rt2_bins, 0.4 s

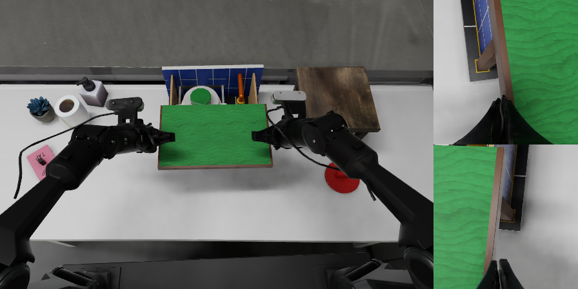R 337 -142 171, 43 23 -87, 12 -97 -20, 0. L 337 149 176, 45 -29 -85, -13 -96 26, 0. Camera 3 5 849, 42 -1 -91, -2 -100 0

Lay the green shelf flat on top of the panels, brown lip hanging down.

0 162 128 126 127 128 127 255 163 128 125 128 127 128 255
